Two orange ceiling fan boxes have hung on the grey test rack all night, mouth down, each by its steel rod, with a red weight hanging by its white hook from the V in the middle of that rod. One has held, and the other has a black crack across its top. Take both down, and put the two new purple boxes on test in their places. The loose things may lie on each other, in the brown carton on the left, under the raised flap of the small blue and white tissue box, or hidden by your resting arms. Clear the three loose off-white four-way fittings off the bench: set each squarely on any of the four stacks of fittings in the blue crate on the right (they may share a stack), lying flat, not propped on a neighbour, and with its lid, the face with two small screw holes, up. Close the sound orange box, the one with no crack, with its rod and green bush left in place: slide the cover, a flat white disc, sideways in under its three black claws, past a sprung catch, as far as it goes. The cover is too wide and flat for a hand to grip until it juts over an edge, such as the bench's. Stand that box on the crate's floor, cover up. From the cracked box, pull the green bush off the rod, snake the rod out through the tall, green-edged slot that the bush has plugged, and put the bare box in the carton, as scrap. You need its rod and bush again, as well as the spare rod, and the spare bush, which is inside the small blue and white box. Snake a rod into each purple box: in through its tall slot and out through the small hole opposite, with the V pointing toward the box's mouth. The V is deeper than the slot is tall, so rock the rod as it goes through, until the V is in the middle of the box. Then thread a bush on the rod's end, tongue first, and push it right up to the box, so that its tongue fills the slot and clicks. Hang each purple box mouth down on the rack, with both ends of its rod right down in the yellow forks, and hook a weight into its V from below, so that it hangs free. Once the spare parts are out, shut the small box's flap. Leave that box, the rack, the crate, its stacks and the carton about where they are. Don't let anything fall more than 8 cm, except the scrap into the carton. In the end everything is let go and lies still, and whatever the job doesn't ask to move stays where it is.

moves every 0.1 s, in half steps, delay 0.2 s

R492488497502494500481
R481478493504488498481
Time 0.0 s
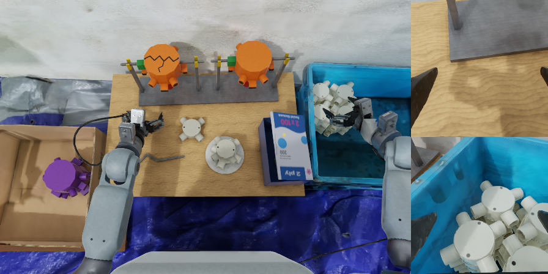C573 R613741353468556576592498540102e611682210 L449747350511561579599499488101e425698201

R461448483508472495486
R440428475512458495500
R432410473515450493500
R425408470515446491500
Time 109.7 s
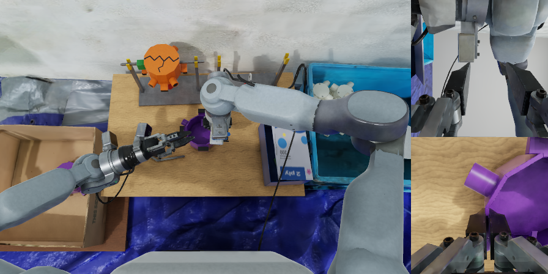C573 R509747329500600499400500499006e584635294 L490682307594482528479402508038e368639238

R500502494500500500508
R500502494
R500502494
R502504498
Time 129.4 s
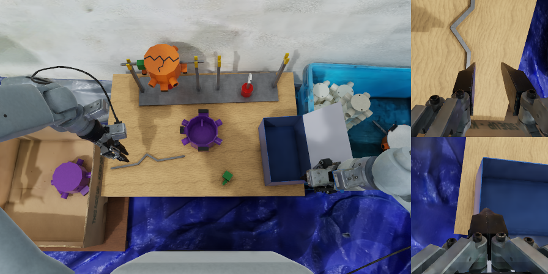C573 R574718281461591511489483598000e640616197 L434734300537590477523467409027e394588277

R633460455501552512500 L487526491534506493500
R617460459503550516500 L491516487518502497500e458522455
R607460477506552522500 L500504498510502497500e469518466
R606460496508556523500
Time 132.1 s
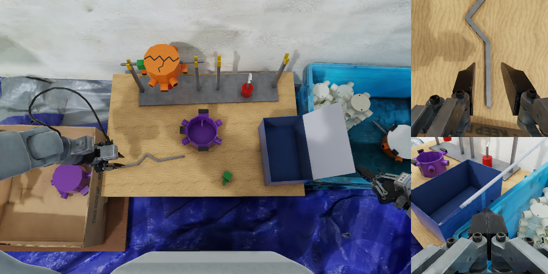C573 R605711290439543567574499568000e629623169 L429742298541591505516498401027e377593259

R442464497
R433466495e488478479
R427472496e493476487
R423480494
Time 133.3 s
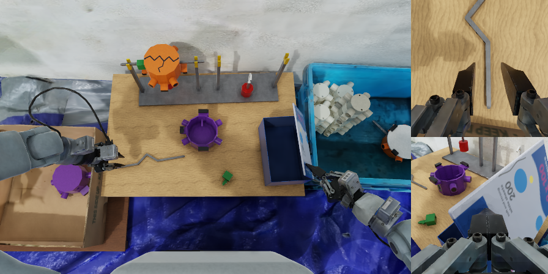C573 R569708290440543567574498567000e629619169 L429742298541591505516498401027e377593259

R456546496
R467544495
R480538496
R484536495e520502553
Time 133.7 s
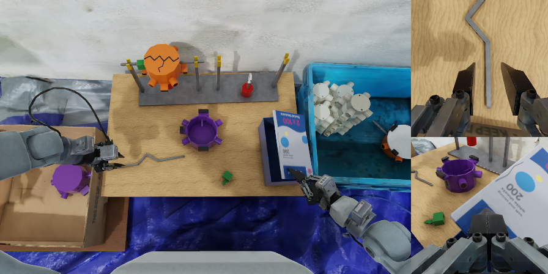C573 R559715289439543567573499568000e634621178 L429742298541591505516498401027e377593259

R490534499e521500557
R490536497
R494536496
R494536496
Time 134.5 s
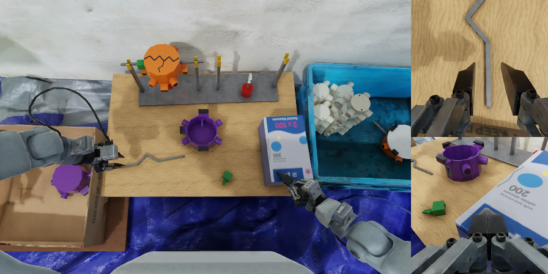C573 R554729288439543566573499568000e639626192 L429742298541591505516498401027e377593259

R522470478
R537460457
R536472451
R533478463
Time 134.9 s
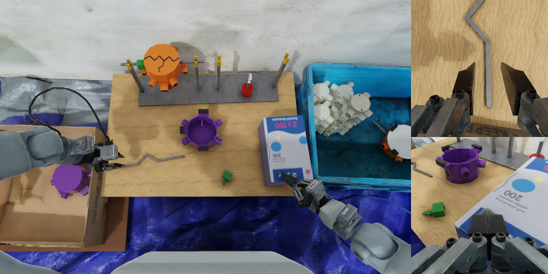C573 R557725286439542567573499568000e637624188 L429742298541591505516498401027e377593259

R517488483
R506496496
hold
hold
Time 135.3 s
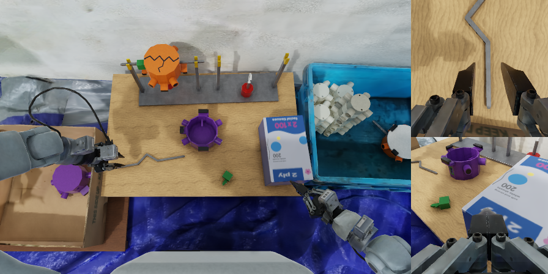C573 R562722280439543567573499568000e634618179 L429742298541591505516498401027e377594259

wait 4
L504510500
L510520499
L516538501
L522550504502498500500
L522548502
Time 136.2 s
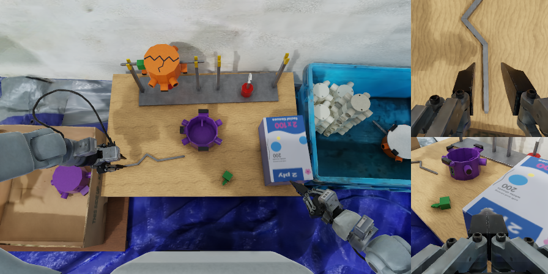C573 R562722280439543566573499568000e634618179 L431745298542591504515498401027e378596261

L518542501
L513530507e505528514
L508522505e503522508
L502510506502500500473
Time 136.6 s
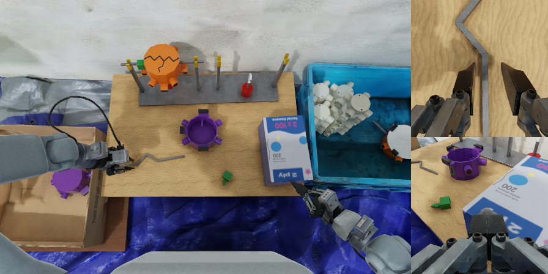C573 R562722280439543566573499568000e634618179 L435753298542591505516498401027e380602267

L498504504502500500473
L498500506502500500484
L498500506502500500495
L498500506502500500494
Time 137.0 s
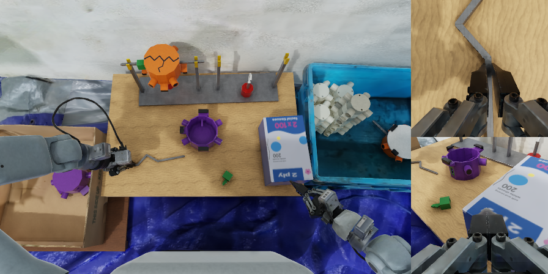C573 R562722280439543566573499568000e634618179 L436755298542591505516498401007e380604268

L498500504500500500494
L498500504
hold
hold
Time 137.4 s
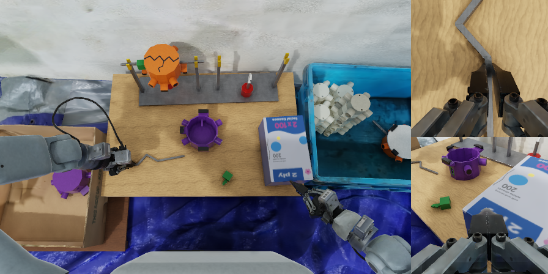C573 R562722280439543566573499568000e634618179 L436755298542591505516499401007e380604268

hold
R494490504507492493526 L500488500
R487480509515484489526 L500476500
R474456526534468479521 L504446500
R463440537550454470506 L504426498
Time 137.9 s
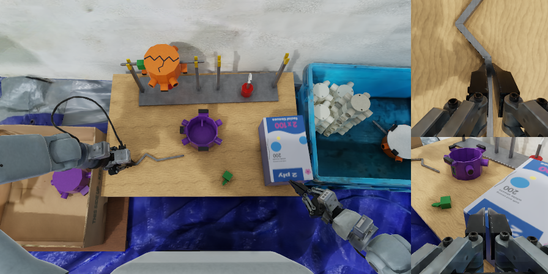C573 R561720280437543565570494571012e635618179 L435754299542591505516499401007e380603267

R458426552563446465500 L512410503
R454426554569442462500 L518404505498502498494e479454443
R454434556574444466500 L545396516486504495494e500456478
R456444558576448468500 L569390533479506494494
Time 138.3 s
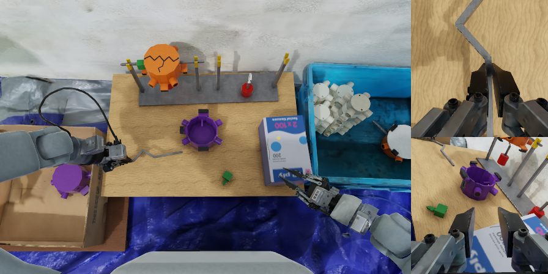C573 R553709287424536555536453581026e636620184 L436740299541591504516497401007e378594260

R456460554578450472500e531480634 L580388550480510496494
R456466552580450478500e524444679 L578394548478510496494
R455482546581450480500 L578398546476510496494e552474552
R455490546581454482500 L576398548476508496494e554484552
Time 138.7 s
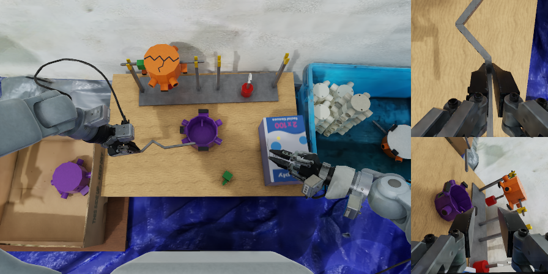C573 R542697298412526541495411545026e640619204 L449718303545589487511480403007e383585263

R457494546585458485500e466466673 L574406544477506494494
R458494548588458491500e456486654 L566414543480508496494
R463502539580464494500 L545440531484506497494
R467500543572472498500 L528460524492502499494
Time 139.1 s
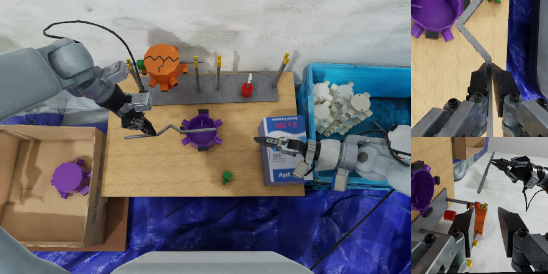C573 R531692307404516523479404480026e638611240 L464698310547583468505462408007e394581273

R469500537566474501500 L509484509
R469496539566476503500 L504494504
R473498536563478505500
R475496534559480505500e471538542
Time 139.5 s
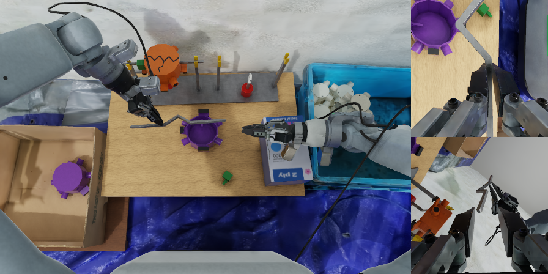C573 R523690314401508507489429431026e630614259 L469691314547580463503457410007e400579278

R484500527540488503500e484532521
R492498521524494502500
R499500508512496501500
R500500504
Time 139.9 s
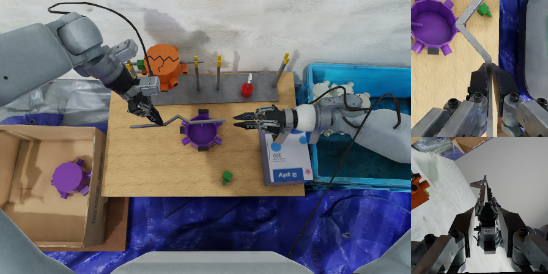C573 R518689319400504497501457410026e624620267 L469691314547580463503457410007e400579278

R504502502
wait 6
R490502501
R478502500502498500500
R456502500504498502500
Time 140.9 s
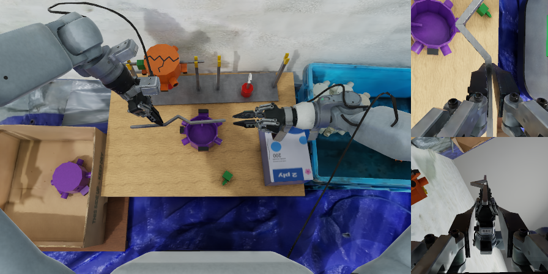C573 R518689320400504496502460408026e623621268 L469691314547580463503457410007e400579278

R440500499504498504500e485522515
R441500493e489524511
R451498494
R465498495
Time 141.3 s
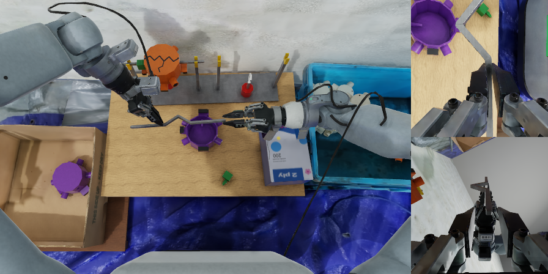C573 R510690320400503495503463407026e621623271 L469691314547580463503457410007e400579278

R473498494
R486500497500498500474
R492500497500498500474e502510496
R498500500500500500484e506510494
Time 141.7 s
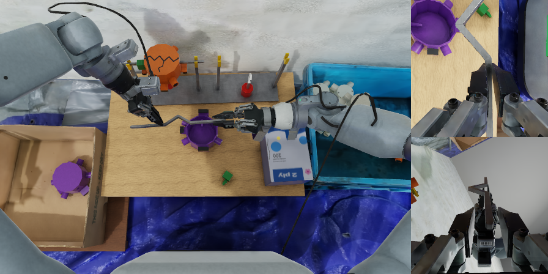C573 R503689320400503495503463407021e620624272 L469691314547580463503457410007e400579278

R500500500500500500494
R500500500500500500493
R500498500500500500493
hold
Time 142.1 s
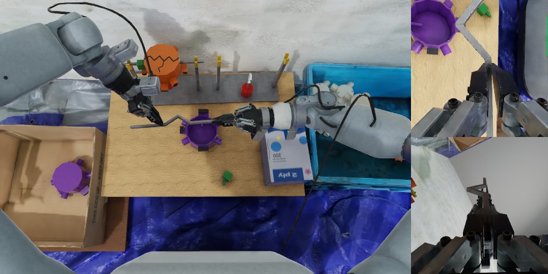C573 R503689319400503494504463407007e620626272 L469691314547580463503457410007e400579278

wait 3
L500500500500500500520
L500500500500500500520
L500502500500500500517
L498502498500500500505
hold
hold
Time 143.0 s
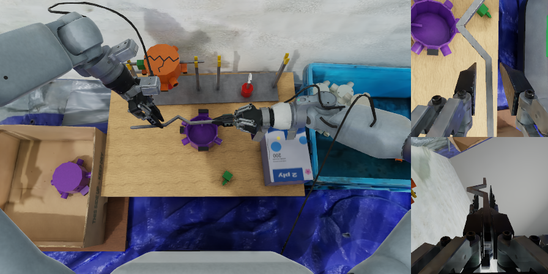C573 R503690319400503494504463407007e620625272 L470691314547580463503457410025e400579278

hold
L494492504
L489484507
L478462520
L466446529
R513500493 L475468542507506511509
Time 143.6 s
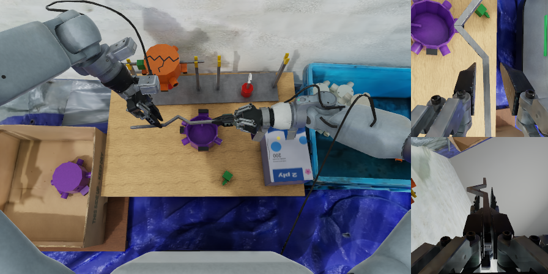C573 R503689319400503494504463407007e620625272 L468688314547580462502456410025e400579278

R527498484e524506470 L488500547514514521509
R561496461e546502442 L522550550525534536506
R586492445 L545588559536548545500
R605492433 L572608520539556535500
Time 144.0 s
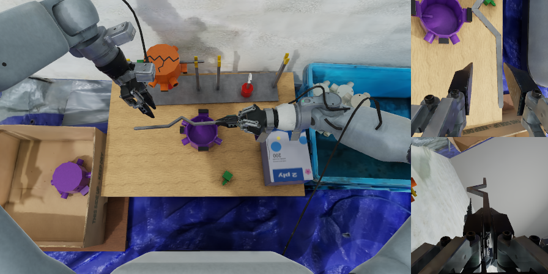C573 R507689317400503494504464407007e623625267 L465686322534587465499463407033e407575280

R609492429 L575616488538554523500e571522538
R613490429 L564606451525544514500e532534530
R613490429e542490394 L563592433516534505500
R605492435e532494401 L549584434514526501500
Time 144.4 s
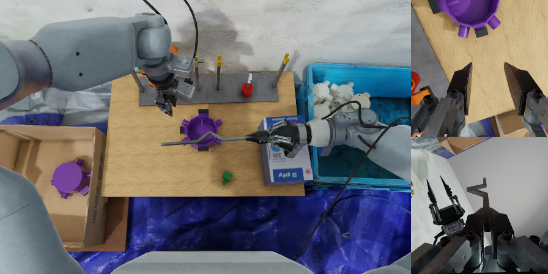C573 R528687304400503494504463407007e634622250 L476707328503599486471487405034e426575289

R598492442 L547582430512524501500
R567498459 L532560445508518501500e504544520
R546502474 L521540460504512500500e495540514
R519502486 L513518483
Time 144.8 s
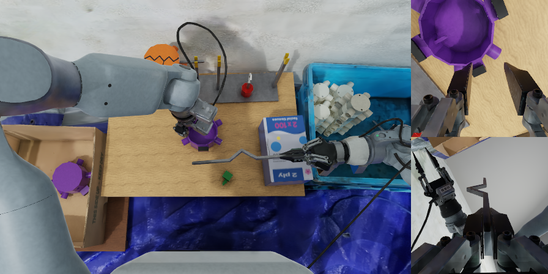C573 R549684291400503494504463407007e640620233 L485724317499600497454497411034e431581293

R510506495 L505506492
R502506496
R502504496
R502504496
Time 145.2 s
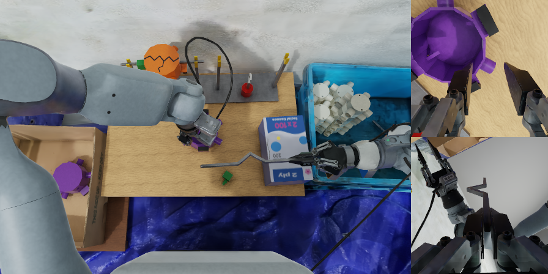C573 R552684289400503495504463407007e641619230 L487727313500600498451498413034e430586295

R502504496
R502504498
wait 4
L500508500
L500518500
L500540502498502500500
L498556504
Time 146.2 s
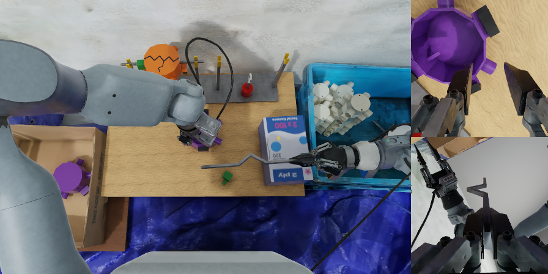C573 R553684289400503494504463407007e641619230 L488728313500600499451499413034e430587296

L498560504e499558516
L498554502e495558514
L500546500
L500542502
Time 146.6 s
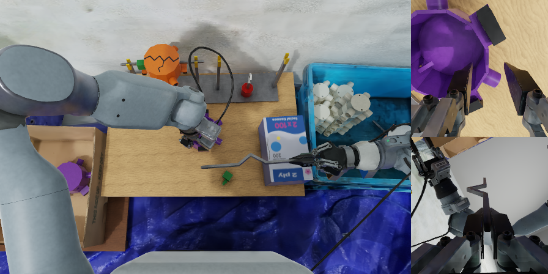C573 R553684289400503494504463407007e641619230 L488739313500600498449498414034e432595298

L498532504
L498526502
L498514504500500500467e492520503
L498506504500500500467e492514501
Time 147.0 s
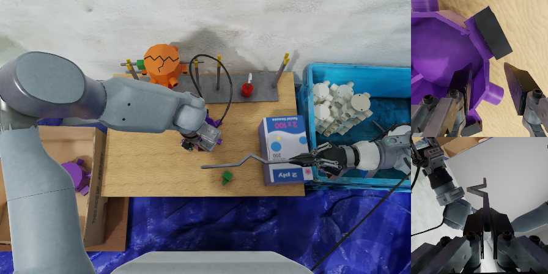C573 R553684289400503494504463407007e641619230 L488746313500600498450498413034e432601300

L498500502500498500478
hold
hold
hold
